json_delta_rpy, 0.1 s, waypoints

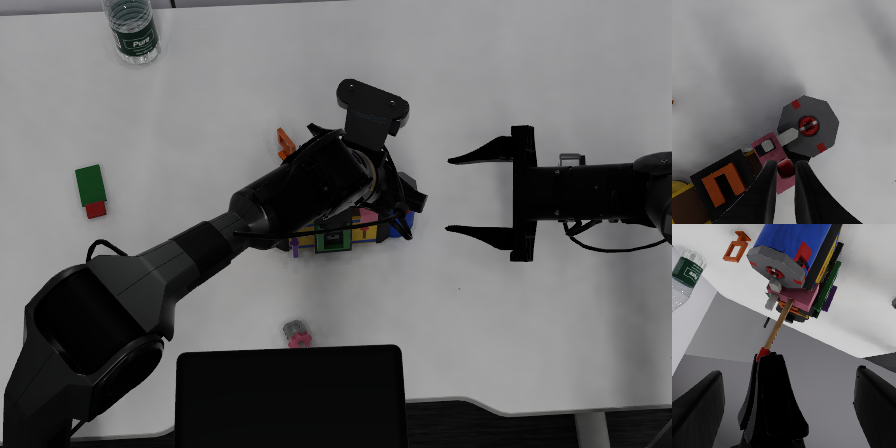R 326 -148 160, 27 85 -46, -90 5 -44, 68. L 353 -50 154, 44 -23 -87, -46 -89 0, 9. Camera -193 17 1144, 45 -2 -89, -5 -100 0

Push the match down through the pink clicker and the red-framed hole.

{"right": {"position": {"x": -0.3, "y": -0.1, "z": -0.2}, "rotation": {"roll": 0.0, "pitch": 0.1, "yaw": 0.3}, "grip": 0.70}, "left": {"position": {"x": 0.2, "y": 0.6, "z": -4.4}, "rotation": {"roll": -0.3, "pitch": -0.4, "yaw": 0.3}, "grip": 0.00}}
